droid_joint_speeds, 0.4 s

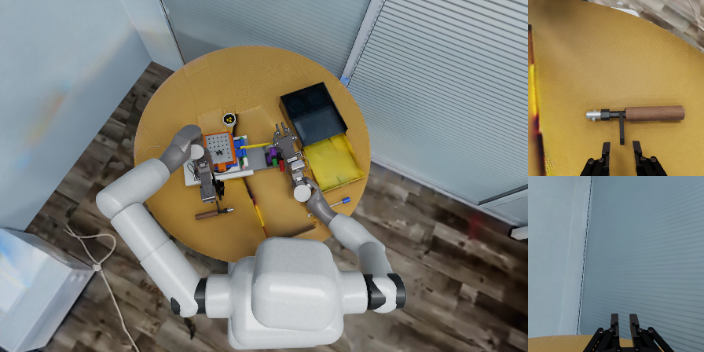R joints 24 17 -54 -72 8 -35 -33, 565 -20 202, 84 31 46, 31 -95 7, 13. L joints -105 37 136 -79 -28 -55 -73, 332 229 72, -49 -11 -87, -21 98 -1, 25. Camera 38 52 1227, 31 -1 -95, -2 -100 0

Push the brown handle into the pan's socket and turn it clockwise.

[0.00, 0.00, 0.00, 0.00, 0.00, 0.00, 0.00, 0.82, 0.05, 0.01, -0.01, -0.06, 0.14, 0.06, 0.10, 0.73]
